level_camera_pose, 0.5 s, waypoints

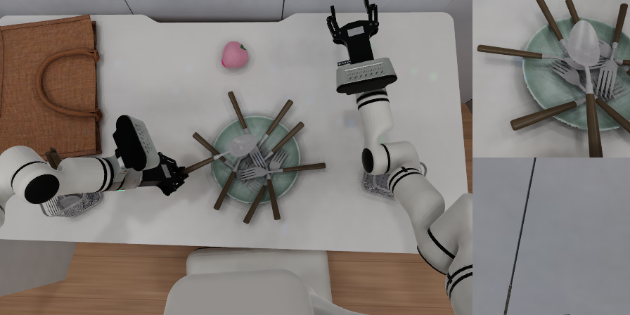R 190 708 443, -13 5 99, 96 -24 14, 62. L -169 790 114, 47 87 13, 42 -9 -90, 13. Camera 889, -6 98 18, 100 6 0
R548677361487505599596476514062 L458697278547587513542491410013

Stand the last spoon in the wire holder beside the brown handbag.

L444683279525597504527497404011
